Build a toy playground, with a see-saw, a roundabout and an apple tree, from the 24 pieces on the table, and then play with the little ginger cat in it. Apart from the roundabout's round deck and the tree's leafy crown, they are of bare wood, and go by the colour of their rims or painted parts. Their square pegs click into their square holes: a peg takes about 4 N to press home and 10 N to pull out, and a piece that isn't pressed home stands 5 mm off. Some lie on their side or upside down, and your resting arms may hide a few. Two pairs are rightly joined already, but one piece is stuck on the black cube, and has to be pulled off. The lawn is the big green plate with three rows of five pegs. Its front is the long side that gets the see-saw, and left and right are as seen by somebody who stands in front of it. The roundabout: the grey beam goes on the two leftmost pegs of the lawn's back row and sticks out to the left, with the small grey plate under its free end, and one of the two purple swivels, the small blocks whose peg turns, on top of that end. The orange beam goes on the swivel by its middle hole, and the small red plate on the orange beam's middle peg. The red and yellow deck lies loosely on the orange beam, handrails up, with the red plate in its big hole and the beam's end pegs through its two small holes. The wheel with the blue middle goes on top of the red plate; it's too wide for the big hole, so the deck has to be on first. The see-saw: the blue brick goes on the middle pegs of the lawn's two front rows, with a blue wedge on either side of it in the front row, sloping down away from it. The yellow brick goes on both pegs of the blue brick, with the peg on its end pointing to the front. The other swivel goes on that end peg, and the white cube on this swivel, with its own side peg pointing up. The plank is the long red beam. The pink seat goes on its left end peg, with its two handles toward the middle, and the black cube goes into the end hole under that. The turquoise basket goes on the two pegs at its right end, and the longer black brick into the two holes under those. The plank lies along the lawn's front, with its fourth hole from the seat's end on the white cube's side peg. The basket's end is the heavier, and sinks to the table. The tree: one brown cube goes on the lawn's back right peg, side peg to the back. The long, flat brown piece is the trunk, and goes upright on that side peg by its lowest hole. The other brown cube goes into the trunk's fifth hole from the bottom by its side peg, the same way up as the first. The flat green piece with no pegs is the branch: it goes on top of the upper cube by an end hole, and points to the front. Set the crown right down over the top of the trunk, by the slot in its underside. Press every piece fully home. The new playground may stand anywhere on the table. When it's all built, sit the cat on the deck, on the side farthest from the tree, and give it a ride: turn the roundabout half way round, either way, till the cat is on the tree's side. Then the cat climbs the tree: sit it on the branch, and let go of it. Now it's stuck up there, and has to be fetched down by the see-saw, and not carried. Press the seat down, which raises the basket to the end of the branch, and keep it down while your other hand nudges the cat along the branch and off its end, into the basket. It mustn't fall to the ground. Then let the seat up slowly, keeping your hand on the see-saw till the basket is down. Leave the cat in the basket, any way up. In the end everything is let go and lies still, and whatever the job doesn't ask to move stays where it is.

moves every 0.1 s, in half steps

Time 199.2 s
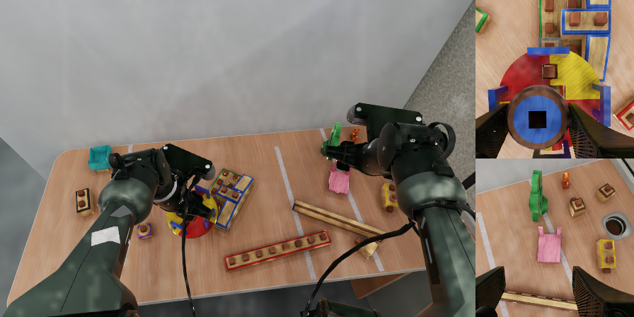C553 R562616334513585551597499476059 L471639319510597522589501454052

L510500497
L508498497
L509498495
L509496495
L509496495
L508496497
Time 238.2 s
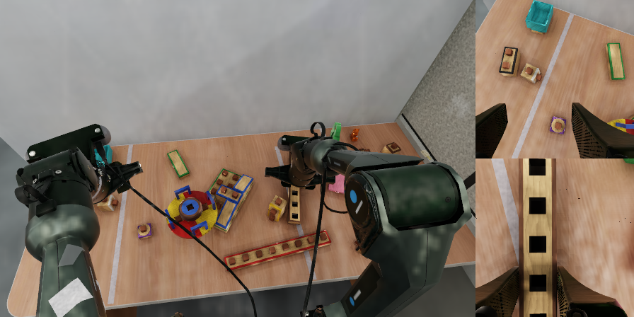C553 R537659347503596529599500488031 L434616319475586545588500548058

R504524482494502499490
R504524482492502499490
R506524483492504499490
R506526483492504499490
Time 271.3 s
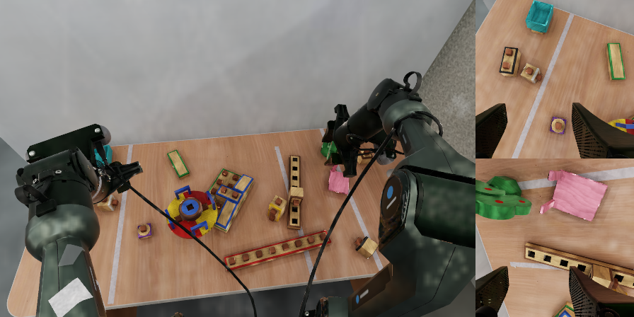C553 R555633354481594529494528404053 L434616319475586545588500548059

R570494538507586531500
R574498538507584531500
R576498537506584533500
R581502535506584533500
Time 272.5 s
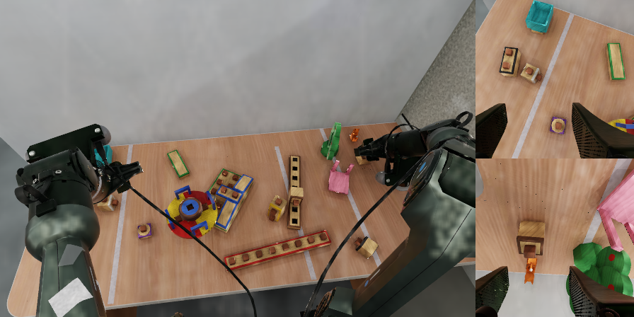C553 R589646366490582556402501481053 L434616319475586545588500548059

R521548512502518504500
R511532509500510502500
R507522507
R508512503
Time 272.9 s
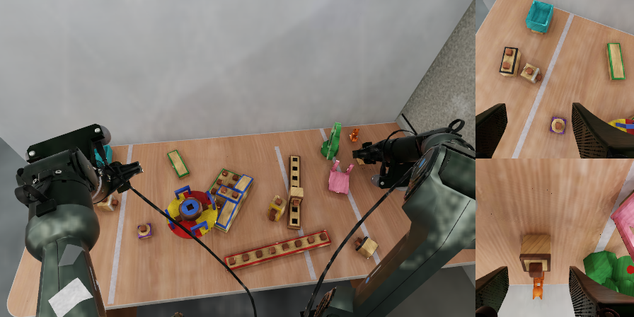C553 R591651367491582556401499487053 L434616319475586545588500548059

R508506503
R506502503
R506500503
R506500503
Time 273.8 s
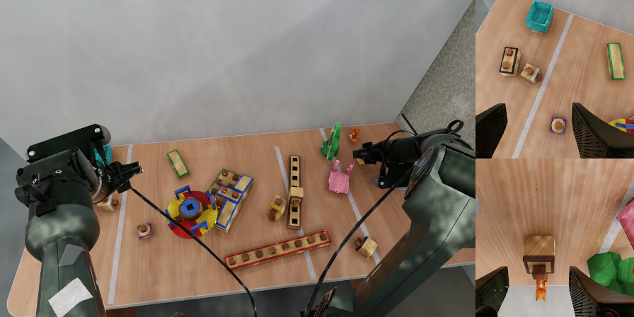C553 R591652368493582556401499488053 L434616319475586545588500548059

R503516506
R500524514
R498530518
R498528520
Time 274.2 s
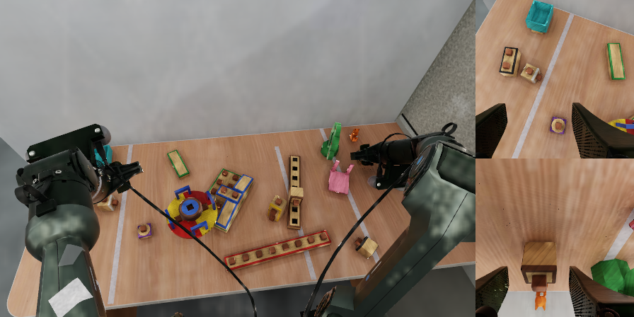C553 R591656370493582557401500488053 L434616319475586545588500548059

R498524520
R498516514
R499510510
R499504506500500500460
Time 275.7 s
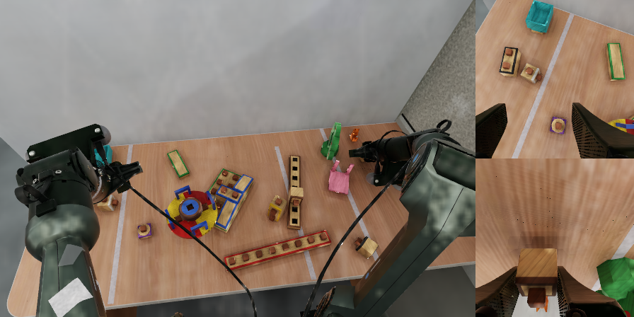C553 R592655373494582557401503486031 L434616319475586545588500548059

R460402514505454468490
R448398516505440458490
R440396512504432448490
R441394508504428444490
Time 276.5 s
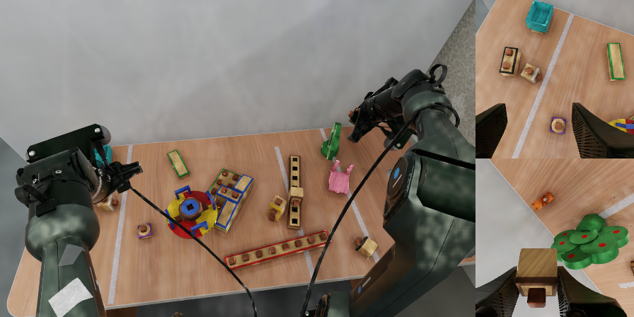C553 R575623377499581559448550431031 L434616319475586545588500548059

R454430499507434434490
R451444503509434435490
R447466508511432435490
R444484514515432435490
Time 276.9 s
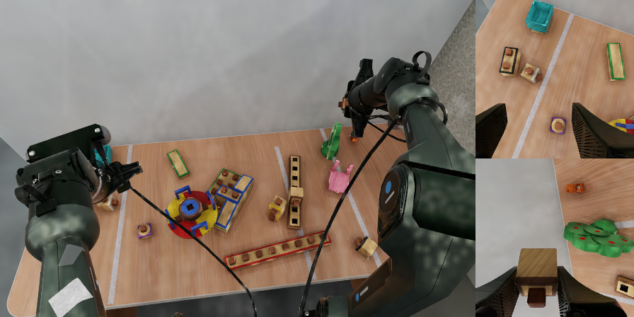C553 R567616378502578563490563423031 L434616319475586545588500548059

R438510515517432437490
R436526517519432438490
R434544513521432436490
R434556511521432434490
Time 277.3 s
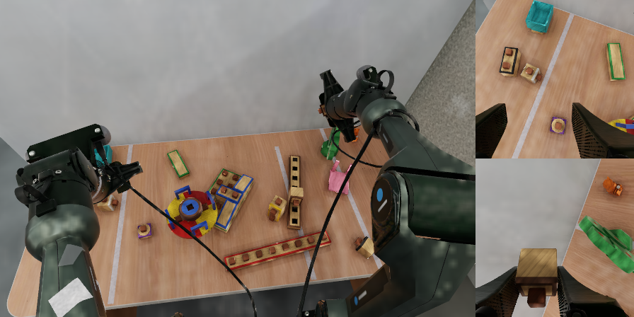C553 R555622380500571571546563437031 L434616319475586545588500548059

R440570499522436432490
R447580492522442432490
R462590476518448428490
R472590465514452423490
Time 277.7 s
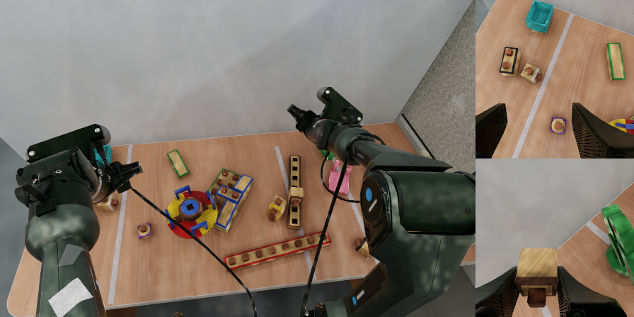C553 R546634379500564577579547461031 L434616319475586545588500548059

R487576456512460423490
R497562455510466429490
R503550458507476438490
R500544462506480448490
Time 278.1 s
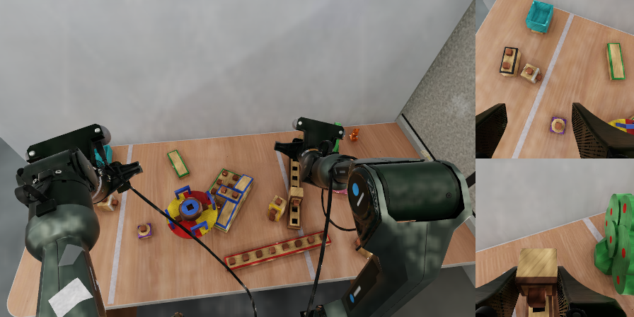C553 R544647371507559581598510484031 L434616319475586545588500548059

R493538473504488466490
R490534485502494480490
R491524493503498490490
R494516495
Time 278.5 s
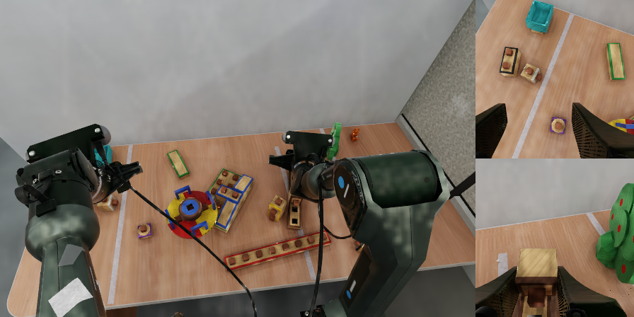C553 R542652368510557582599500488031 L434616319475586545588500548059

R499508494
R501504494
R503504494
R505504494
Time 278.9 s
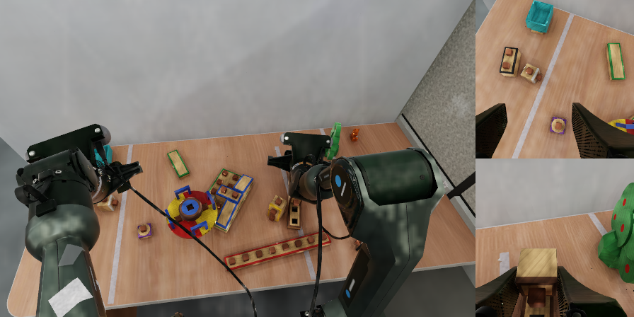C553 R541652369510556582599499489031 L434616319475586545588500548059

R505504494
R505502494
R502502498
hold
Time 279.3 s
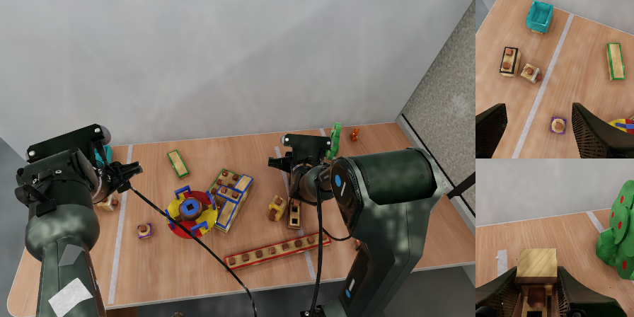C553 R542653368510556582599499488031 L434616319475586545588500548059

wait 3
R496500498
R494502495
R492502495
R494502497
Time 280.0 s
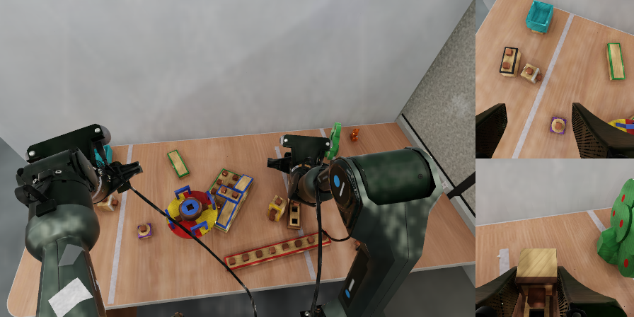C553 R541653367510556582599499488031 L434616319475586545588500548059

hold
hold
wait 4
R500504500
R500506500
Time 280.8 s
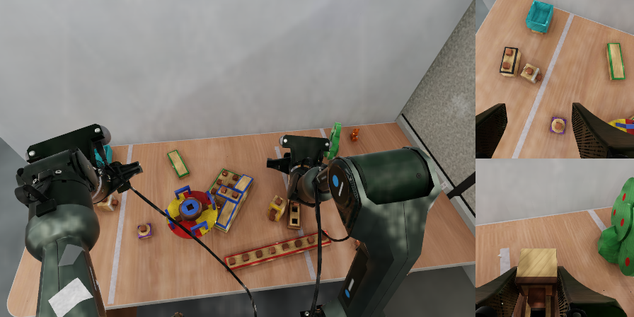C553 R541654367511556582599499488031 L434616319475586545588500548059

R500506500
R500506500
R498506498498500502490
R498508496
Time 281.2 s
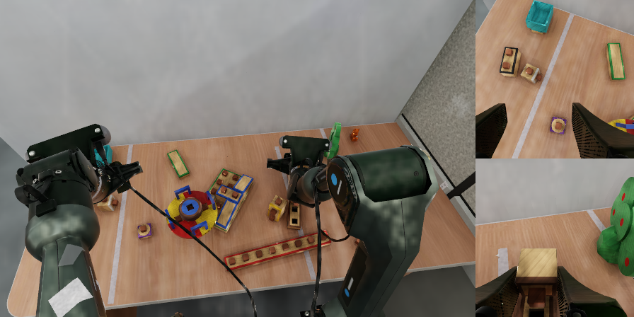C553 R541654367511556582599498488031 L434616319475586545588500548059

R497510494496500502490
R497514492494500503490
R497514492494500503490
R497514494494500503490
R497514494494500501490
R497514494494500501490
R497514494494500503490
R497514494494500503490
R497512494494500501490
R497512494494500501490
R497512494
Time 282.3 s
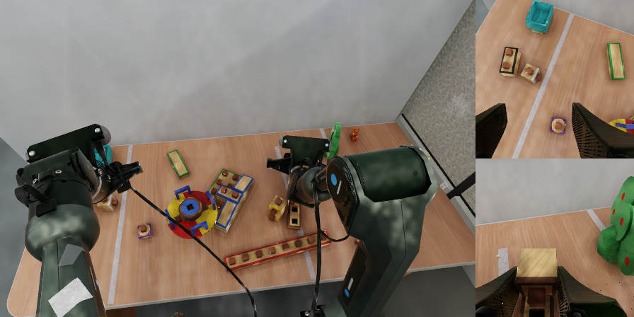C553 R541654367511556582599499487031 L434616319475586545588500548059

R497510494
R496510496
R498508496
R498508496
R499508494
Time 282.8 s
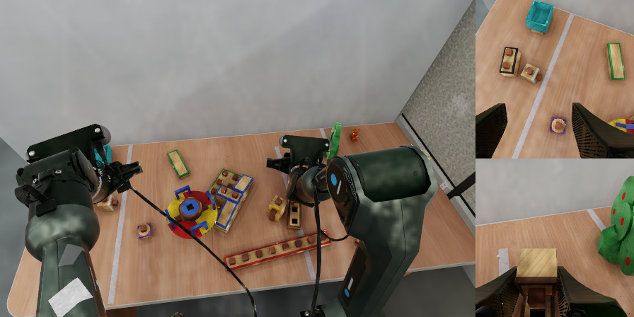C553 R541654368511556582599499487031 L434616319475586545588500548059

R499508494
R499508494
R499508494
R498508496
R498506496
R498506496
R498506496
R500492498500498500490
R500476502502498500490
R500476502
R504474504
R523470509506502499490
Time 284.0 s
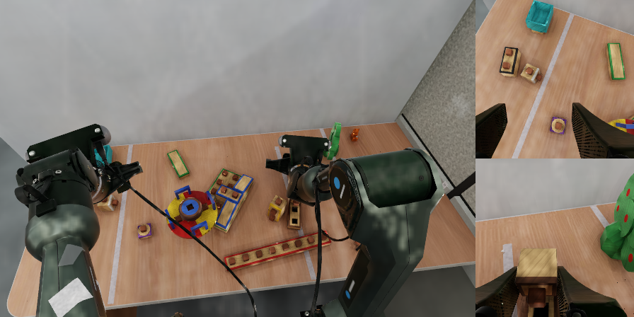C553 R540654366509559580599499489031 L434616319475586545588500548059

R539468510508502499490
R535470512510502497490
R527472513512502497490
R511478511512504499490
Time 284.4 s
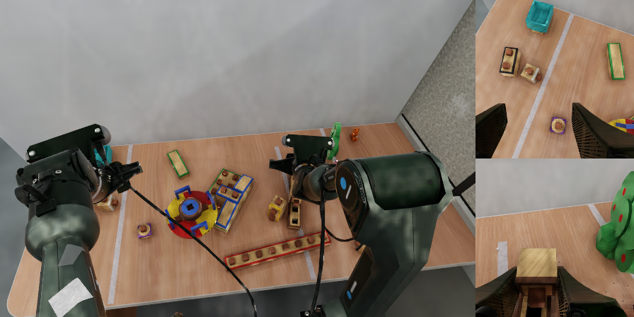C553 R542654366508561579600499491031 L434616319475586545588500548059

R501484512512506499490
R499486512512506499490
R499486512512506497490
R501486512510502497490
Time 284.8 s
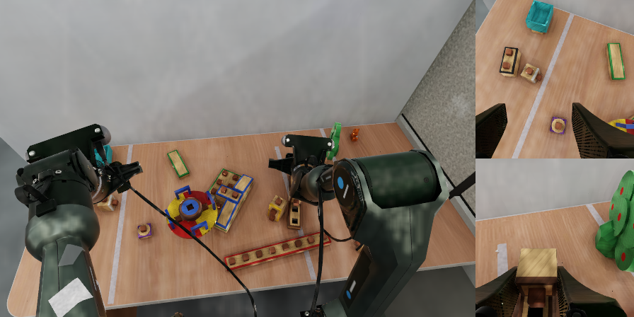C553 R542654366510559580599500488031 L434616319475586545588500548059

R501486510510502497490
R501486510508500497490
R501486510508500497490
R501486510508500497490
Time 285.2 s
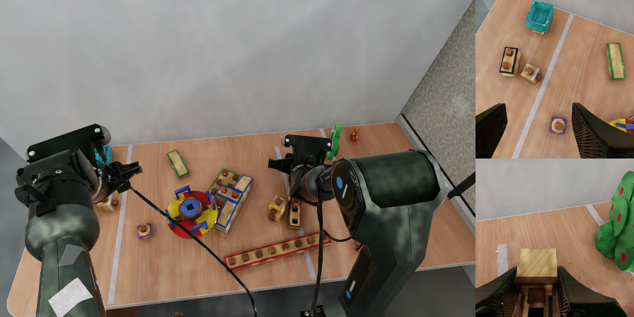C553 R541654366510559580599500488031 L434616319475586545588500548059

R501486510508500497490
R503486508508500499490
R503488506506500499490
R505488507506502499490
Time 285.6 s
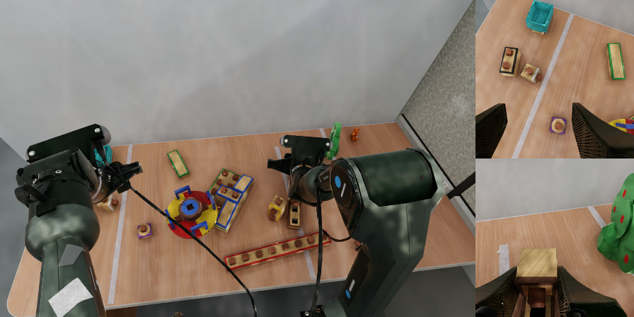C553 R541654367510558581599499488031 L434616319475586545588500548059

R505488507
R505488507
R504490504
R504490504
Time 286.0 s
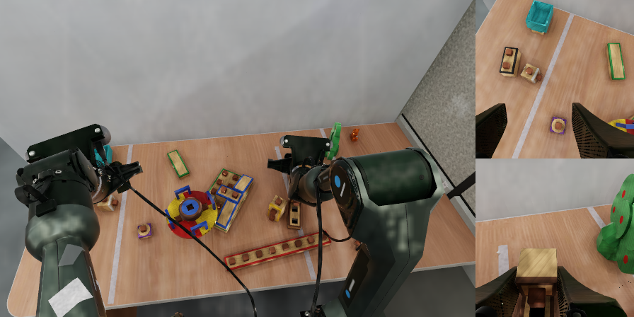C553 R541654367510558581599499488031 L434616319475586545588500548059

R504490504
R504490504
R502492504
R500492504
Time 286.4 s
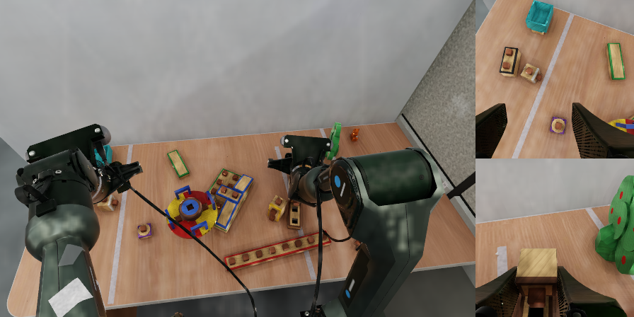C553 R542653367511557581599499487031 L434616319475586545588500548059

R500494504
R500494502
R500494502
R500494502
R498496502
R498496502
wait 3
R498500504
R497500506
R495500506
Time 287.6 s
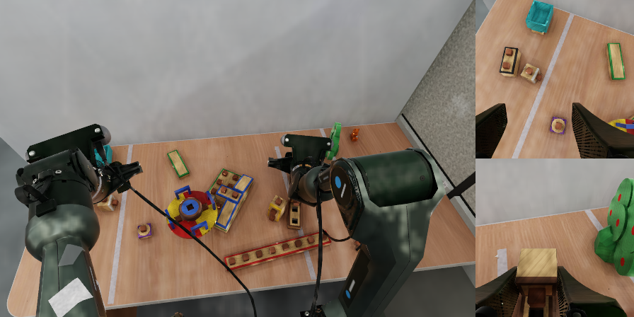C553 R542653367511557582599499487031 L434616319475586545588500548059

R495502506
R496504504
R496504504
R498506502
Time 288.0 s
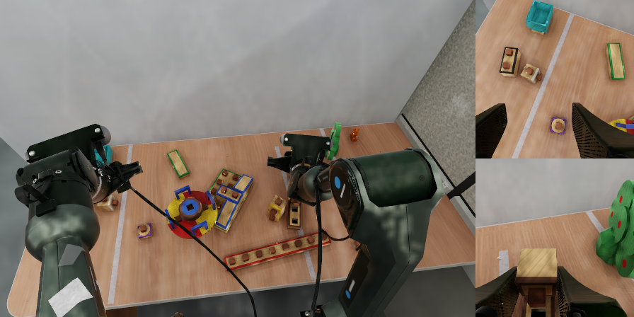C553 R541652368511556582599499487031 L434616319475586545588500548059

R498506502
R500506502
R498504502
R500502500
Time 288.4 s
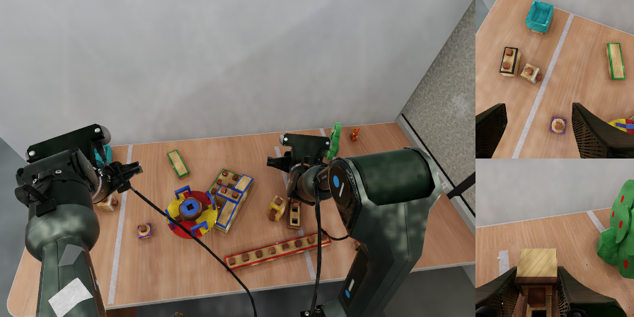C553 R541653368511556582599499487031 L434616319475586545588500548059

R500502500
hold
hold
R500502498
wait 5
R498502498
R498502496
R498502496
R498502496
R500502496
hold
hold
hold
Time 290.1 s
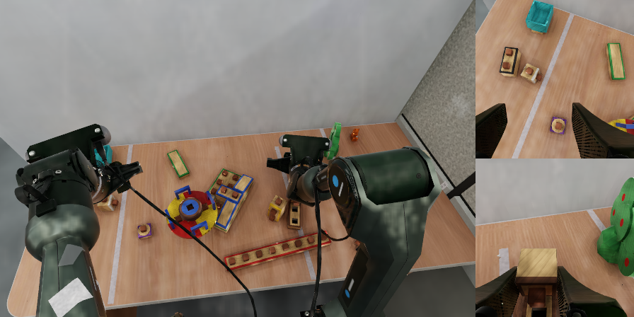C553 R541653367511557582599499488031 L434616319475586545588500548059

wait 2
R500502500
R500504500
R500504500
R500506500
R500508498
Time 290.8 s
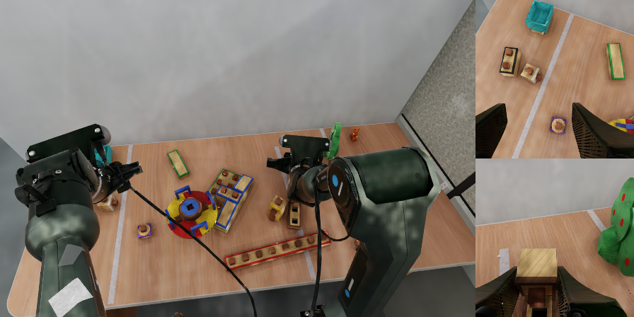C553 R541654367511556582599499487031 L434616319475586545588500548059

R500508498498502500490
R500510496496502502490
R499512494
R498512496
R500512496
R500512496
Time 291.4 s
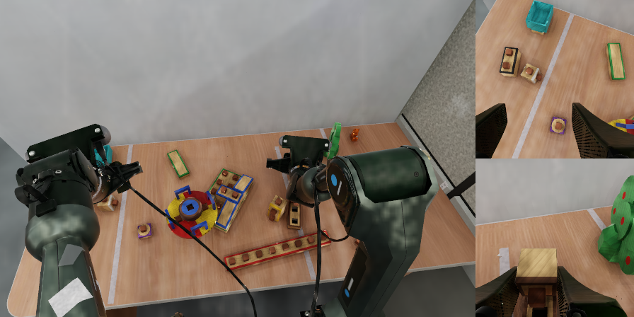C553 R541654367511556582599499487031 L434616319475586545588500548059

R500512496
R500510496
R501512494
R500510496
R500510496
R500510496
R498510496
R498508496
R500508496
R498508496
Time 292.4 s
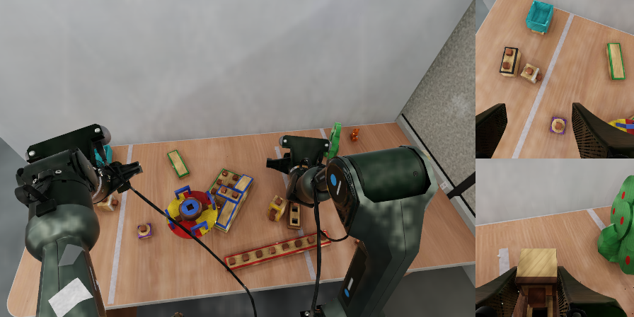C553 R541654367512556582599499487031 L434616319475586545588500548059

R498508496
R498508496
R500508496
R498508496
R498506496
R498506498
R500504498
R500504498
R500504498
R500504498
R500504498
R498504498
R498504498
R500504498
R500504498
R500504498
R498490498
R498476498
R490478477
R482478458500496500490
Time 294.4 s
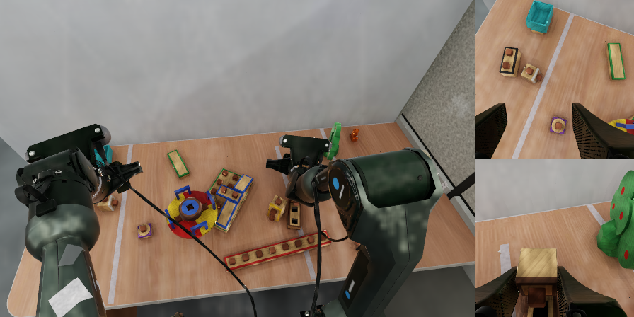C553 R540654365512559580599500486031 L434616319475586545588500548059

R481480456
R482482462504496498490
R489482475506498499490
R494482483508500499490
